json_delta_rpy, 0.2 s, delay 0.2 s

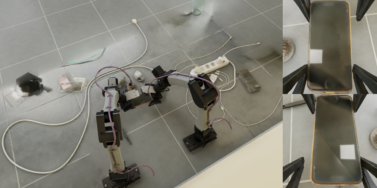R 345 -76 84, 3 65 -76, 99 -10 -4, 89. L 362 27 94, -6 -55 -83, -100 10 0, 72. Camera -93 178 1090, 43 -20 -88, -43 -90 0

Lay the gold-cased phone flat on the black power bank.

{"right": {"rotation": {"roll": 0.1, "pitch": 0.2, "yaw": 0.2}}, "left": {"grip": 0.35}}
